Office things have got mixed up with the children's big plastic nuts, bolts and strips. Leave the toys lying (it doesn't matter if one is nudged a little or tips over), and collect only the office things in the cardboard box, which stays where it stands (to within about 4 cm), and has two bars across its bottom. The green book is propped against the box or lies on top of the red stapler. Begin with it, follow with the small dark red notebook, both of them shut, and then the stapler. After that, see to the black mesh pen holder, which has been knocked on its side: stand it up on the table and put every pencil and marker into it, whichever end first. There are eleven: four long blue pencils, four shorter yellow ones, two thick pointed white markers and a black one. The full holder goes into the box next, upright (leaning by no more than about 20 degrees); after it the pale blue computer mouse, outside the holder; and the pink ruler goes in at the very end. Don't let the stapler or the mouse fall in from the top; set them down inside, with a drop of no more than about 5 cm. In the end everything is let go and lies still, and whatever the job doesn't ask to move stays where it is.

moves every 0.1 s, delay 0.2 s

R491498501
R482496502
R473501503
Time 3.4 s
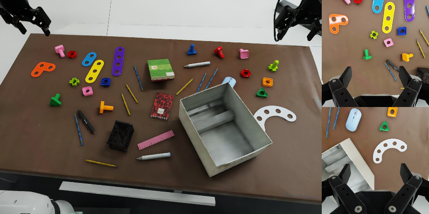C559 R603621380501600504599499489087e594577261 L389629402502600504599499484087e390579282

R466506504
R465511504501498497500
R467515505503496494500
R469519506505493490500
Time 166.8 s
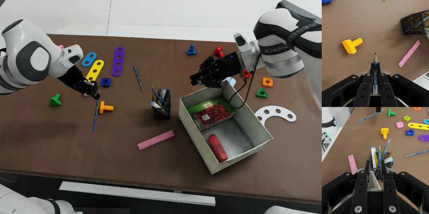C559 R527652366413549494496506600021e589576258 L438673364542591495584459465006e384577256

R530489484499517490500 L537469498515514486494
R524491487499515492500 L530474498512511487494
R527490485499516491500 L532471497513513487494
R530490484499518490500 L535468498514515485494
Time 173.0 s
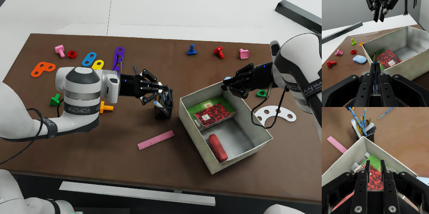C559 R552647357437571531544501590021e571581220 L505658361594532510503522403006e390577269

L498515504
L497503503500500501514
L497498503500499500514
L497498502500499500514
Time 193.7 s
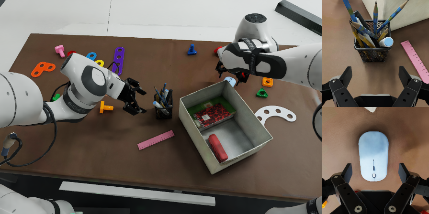C559 R578704403499600500417499556083e602593294 L483690366565576502503500400087e400578275

L503500503
L502501502
hold
hold
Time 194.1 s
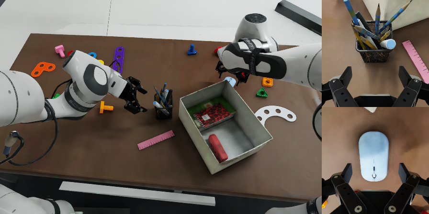C559 R578704403499600500417499556083e602593294 L484690368564577501502500400087e400578276

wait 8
L506500500500500501500
L513501500500500503500
L522502500499499503500
L529503501499499503500
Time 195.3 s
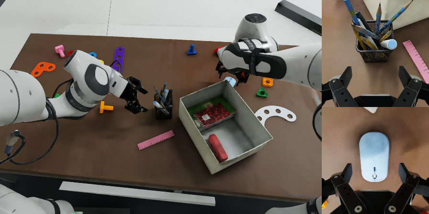C559 R578704403499600500417500556083e602593294 L485691368563578501502500400087e401579277

L531506502
L529508504
L524508504
L520507505
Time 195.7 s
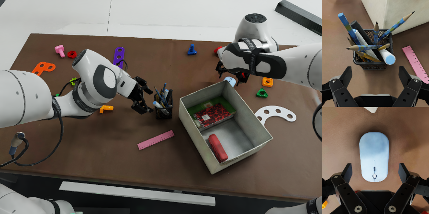C559 R578704403499600500417500556083e602593294 L491690367561579501503500400087e403579278

L516506504
L513504503
L510504502
L507503502
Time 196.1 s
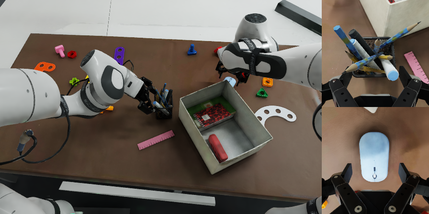C559 R578704403499600500417500556083e602593294 L496692367560580501502500400087e405580281

L506503502
L505503502
L505503501
L505503501
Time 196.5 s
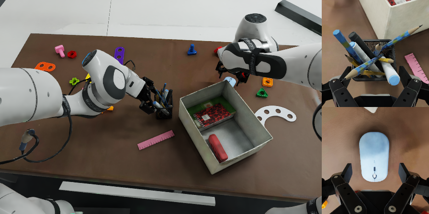C559 R578704403499600500417500556083e602593294 L497692368561580501502500400087e405580281

L504503501500500500460
L503502501500500500460
L501501501500500500460
L500501501500500500460
L499493500500500500460
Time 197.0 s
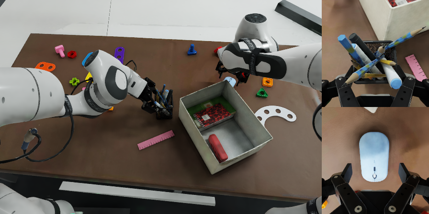C559 R578704403499600500417500556083e602593294 L499692368560580501503500400075e406581282

L499485500500500500460
L499469500
L498453500
L496437498
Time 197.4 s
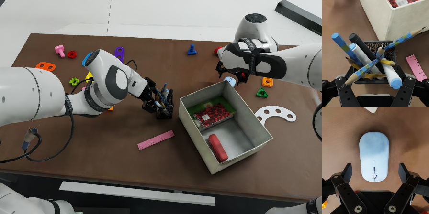C559 R578704403499600500417500556083e602593294 L499692368560580501503500400075e406580282

L493427496
L491422494
L491421493
L494426491
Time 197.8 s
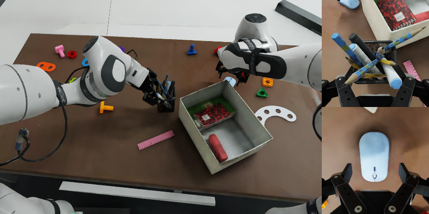C559 R578704403499600500417500556083e602593294 L501678370560580502503500400075e403579278

L498431490
L507441487
L516450484499499500490
L526463480499498500490
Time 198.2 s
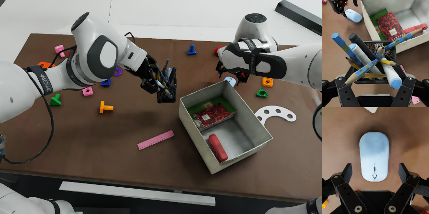C559 R578704403499600500417500556083e602593294 L501657369560580502503500400075e400577270

L535473475500497500490
L531482476
L533487478500497499490
L534490480500496499490
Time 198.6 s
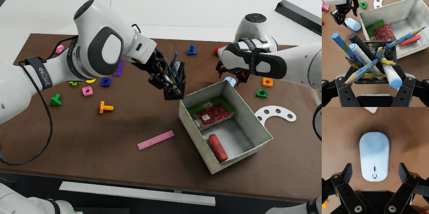C559 R578704403499600500417500556083e602593294 L509647364560580503506499400075e400577268

L533491482501496499490
L538493482501496500490
L541495482501496500490
L541496483500496499490
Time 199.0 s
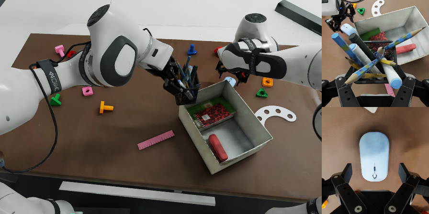C559 R578704403499600500417500556083e602593294 L520645357560580505510499401075e401577267

L542497483500496499490
L542499483500496499490
L540499485500496499490
L542501484500496499490
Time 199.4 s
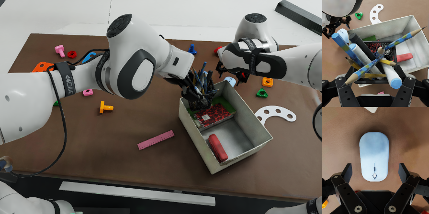C559 R578704403499600500417500556083e602593294 L532645351559580508515499401075e404578269

L542502484500496499490
L538502486500497499490
L539504486500497499490
L540507486500497499490
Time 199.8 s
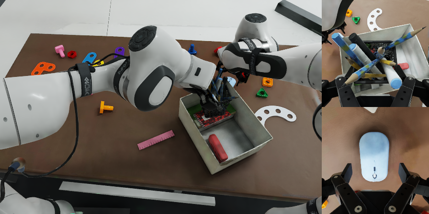C559 R578704403499600500417500556083e602593294 L544647345559580511519500402075e409579273

L534506489500497499490
L532508489
L527508492500498499490
L524507494
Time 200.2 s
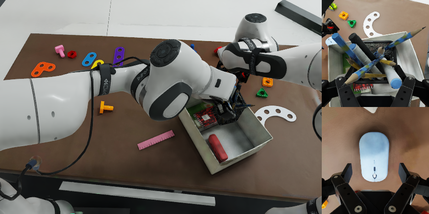C559 R578704403499600500417500556083e602593294 L555650340559580513523500403075e414582278

L519504496
L515503498
L511502500
L508502502
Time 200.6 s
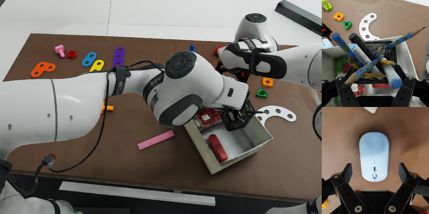C559 R578704403499600500417500556083e602593294 L562654336559580513524499403075e418584281

L506502502
L505501503
L505501503
L505501503
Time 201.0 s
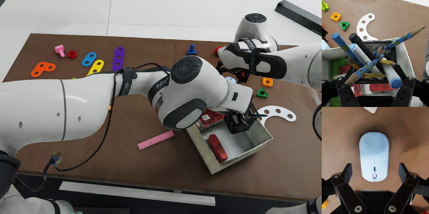C559 R578704403499600500417500556083e602593294 L565657335559580513524499403075e420585283

L504499503
L502497504
L501495505
L499494506
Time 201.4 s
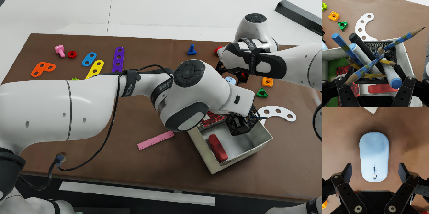C559 R578704403499600499417500556083e602593294 L566659334559580513524498403075e422586283

L499493506
L499494505
L498496503
L498498500
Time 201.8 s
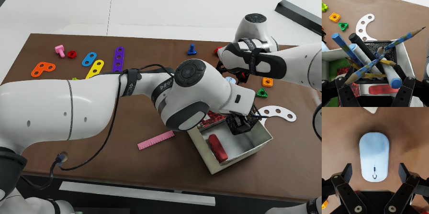C559 R578704403499600499417500556083e602593294 L567658335559579514524499403075e422586284

L498500499
L498500499
L498500499
L498500499
L497500500
L498500500
L498500499
L498500499
L498500499
L498500499
L498499499
L502512498
L507524496
L508538495
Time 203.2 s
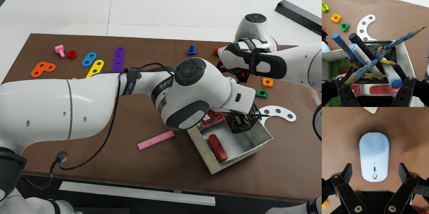C559 R578704403499600500417500556083e602593294 L567658335559579514524499403075e422586284

L511548495
L511554498
L509556500
L508553501
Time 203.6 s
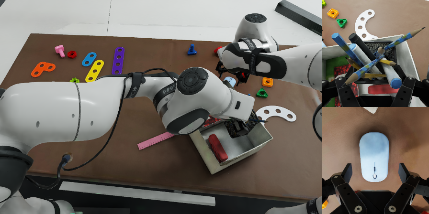C559 R578704403499600499417500556083e602593294 L567666333557581515524500403075e424587285

L506549501
L506542501
L505536501
L504527501
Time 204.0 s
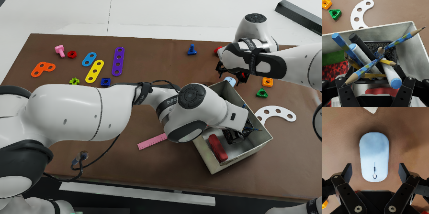C559 R578704403499600499417500556083e602593294 L568681333557581514524500403075e429591288

L504521501
L504513500
L503509500
L503506500
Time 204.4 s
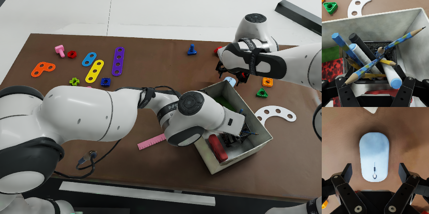C559 R578704403499600499417500556083e602593294 L568688333557581514524500403075e432594290

L503505500
L503505501500499498514
L503505501500499498512
R500506500 L502505500500499499512
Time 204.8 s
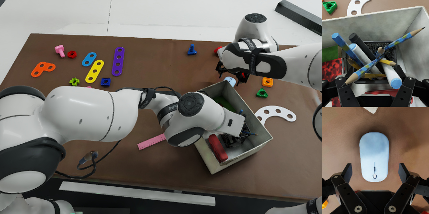C559 R578704403499600499417500556083e602593294 L569689333558581514524500403075e432594291

R500512500 L502505500500500499508
R500518500 L493494498
R500522502 L485482496
R499520504 L478468494
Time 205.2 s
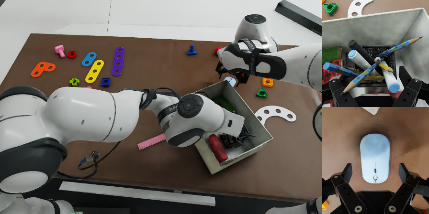C559 R578705402499600499417500556083e602593294 L569689333559579515525500403087e433594290

R498518506 L471457492
R498517507 L466451490
R497514509 L468463490499501503500
R497514509 L471464490498500507500
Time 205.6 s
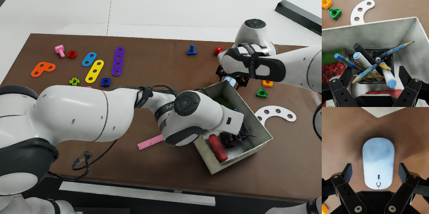C559 R579708400499600499417500556083e602593294 L568682334561578516526500403087e429591289

R497514510 L474463490496500510500
R497514510 L479462491495500510500
R497514510 L475467492494499510500
R497513509 L469475493494499509500
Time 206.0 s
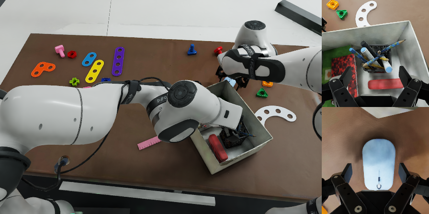C559 R579709400499600499417500556083e602593294 L561671333556581517527501404087e422586283

R497512509 L463487493493499509500
R498511509 L459494492493499509500
R498510510502500499460 L453501491494500510500
R498510510502500499460 L447506489494501511500
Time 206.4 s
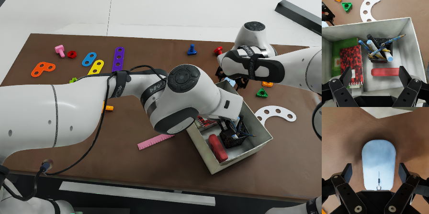C559 R579710400499600498417500556083e602594295 L553664333548586516530500405087e417583279

R498509509501500499460 L443508487494501512500
R500507507501499499460 L454505487495501509500
R501505506500500499460 L454505487495501509500
R501504504500500499460 L452507487494501509500
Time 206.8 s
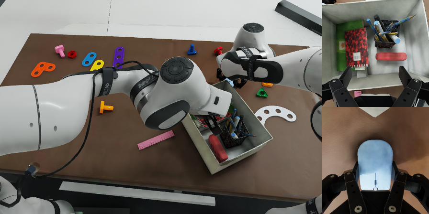C559 R578712401499600500417499556056e602595295 L541666334538591513533500406087e412581275

R501504503500500499460 L446509487493501511500
R501504501 L456506489494501508500
R501504500 L455506488494501508469
R501504499 L453507487494501509469
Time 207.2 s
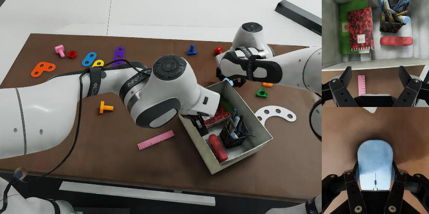C559 R578712403500600501417499556056e602595296 L529669334529595511535500406087e409579271

R501504499 L448510486493501510470
R501504499 L458507487494502508486
R501495498 L460507487494502507500
R501485498 L461508486494502507500
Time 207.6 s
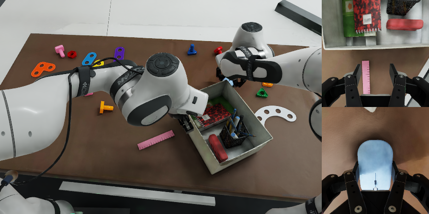C559 R578712403500600501417499556056e602595296 L517672335520598509538501407056e406578268

R501470498 L462510486494501507500
R501456498 L463510487494501506500
R501447497 L467509487495502506500
R499438493 L470510487495502505500
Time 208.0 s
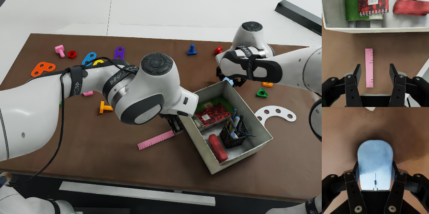C559 R579711404500600501417499556056e602595296 L508675334512599507539501408056e404578267

R498433490 L472510487495502506500
R496430487498499502490 L472511488495502506500
R496443486498499503490 L477508489496503505500
R495444485498497503490 L477509491496503504500
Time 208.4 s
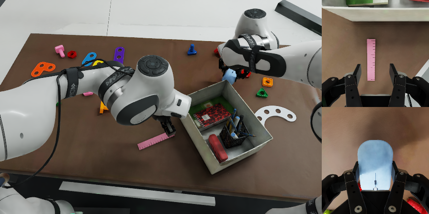C559 R580699406502600501418501557056e601593294 L501679334507600504541501409056e403578266

R495444484497495503490 L476512491497503504500
R495441484497494502490 L474514491497503505500
R493436481496491502490 L475516492497503504500
R490434477496489501490 L477517493498504503500
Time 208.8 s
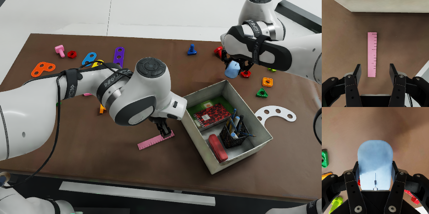C559 R580686406503600501418502557056e599590291 L497683333504600502542500409056e403578266

R488433474495488501490 L479518494499504502500
R488447476496490501490 L483514494499504501500
R485452470496490501490 L485516494500504501500
R482455463496488501490 L485519495500504500500
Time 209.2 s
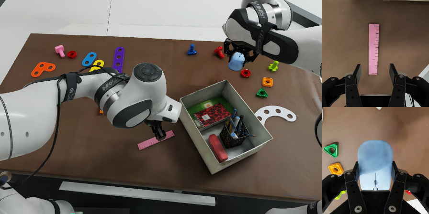C559 R580672404506600498414506551056e598589288 L492688333501600500543499410056e403578266

R480456459496488500490 L486520496500504500500
R479459454496488500490 L486526496499504501500
R478464450496489500490 L487531496499504501500
R483474457496491501490 L491525497499504501500
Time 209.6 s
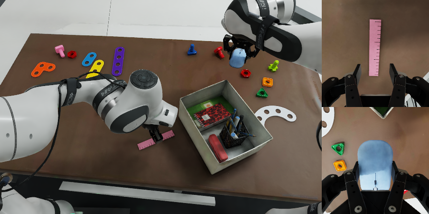C559 R577663400509600496411510544056e596586285 L489694332501600501543500410056e403578267

R485482456496492501490 L494526497499504501500
R486487457496492501490 L496525498498504501500
R486489457496492501490 L497524498498504501500
R488489462497493501490 L497519498498503501500
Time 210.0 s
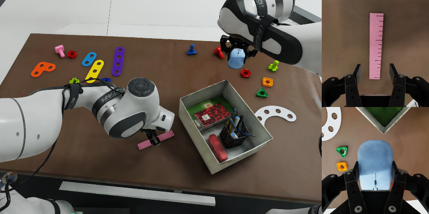C559 R573658393511599495408512538056e594584280 L487701332501600501542500409056e404578268

R490488467498495501490 L497517498499503501500
R493487472498496502490 L497514498499503501500
R494487476498496503490 L497510498
R494488477498496503490 L497510497
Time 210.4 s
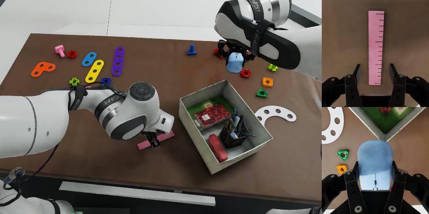C559 R571658389513599494407514535056e593582277 L487706332501600500541500409056e406578271

R494488478498497503490 L497510498
R496487480499498502490 L497510498
R498486486 L497510497
R500488491 L497510497
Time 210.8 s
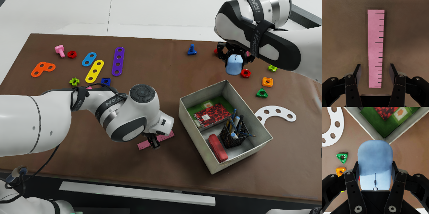C559 R570658386511599492406513532056e592582275 L487709332501600500541500409056e406579273

R500492496 L497509498
R499497500 L497509498
R499501502 L497507498
R499502504 L497505498
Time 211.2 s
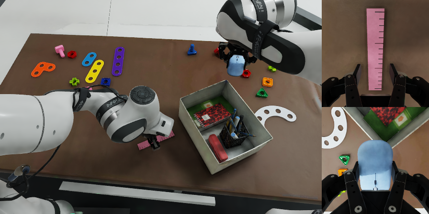C559 R570655382511599493406513532056e591580271 L487711332501600500540500408056e407579274

R499502504 L497504498
R498502505 L497503498
R498501504 L498502498
R497501504 L499502497
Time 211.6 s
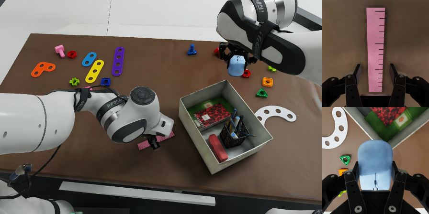C559 R570655382511599493406513532056e591580270 L487712332501600500540500408056e408579274

R498502504 L500501497
R498501505 L500500498
R498501505
R498500505
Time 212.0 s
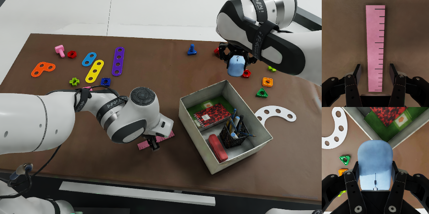C559 R570655382511599493406513532056e591580271 L486712332501600500540500408056e408579275

R499499504
R499499502
hold
hold
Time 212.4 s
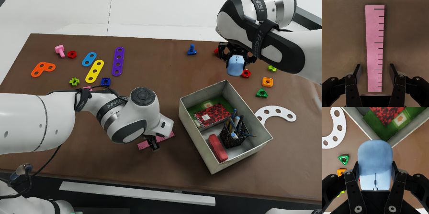C559 R570655383510599492406512531056e591580272 L487712332500600500540500408056e408579275

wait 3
R496502489500498499490
R491504479499495498490
R488507469498493497490
R487508461498492496490
R489509457498491495490
